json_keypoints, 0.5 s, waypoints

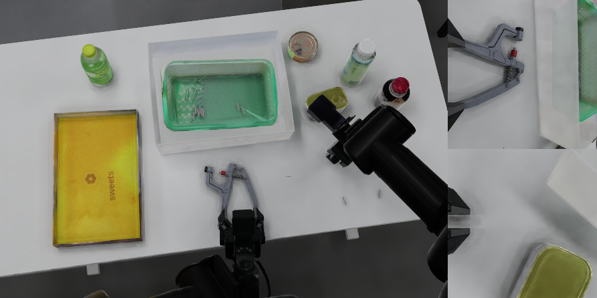R 494 -274 25, 12 10 -99, 66 -75 0, 17. L 361 -31 26, 77 -3 -64, -3 -100 1, 62. Camera 144 24 1368, 27 -2 -96, -7 -100 0
{"right": {"points": [479.0, -286.3, 143.3, 481.5, -260.3, 24.8, 505.6, -287.9, 24.9]}, "left": {"points": [268.8, -27.1, 102.7, 359.8, -71.7, 26.4, 362.6, 10.4, 26.0]}}

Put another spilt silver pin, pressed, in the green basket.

{"right": {"points": [477.6, -285.8, 133.6, 480.6, -259.2, 15.3, 503.8, -286.1, 15.2]}, "left": {"points": [269.5, -24.5, 114.3, 359.8, -70.0, 37.5, 363.1, 13.1, 37.2]}}
